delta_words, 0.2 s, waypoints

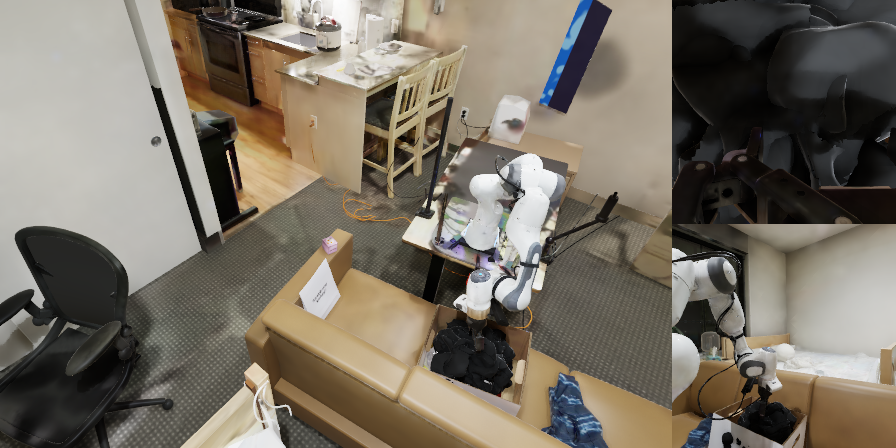R 556 1401 852, 11 97 -21, -6 -21 -98, 88. Camera 1680, 0 66 75, 100 0 0

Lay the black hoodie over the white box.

R right 4 up 71 away 8 tipaway 0
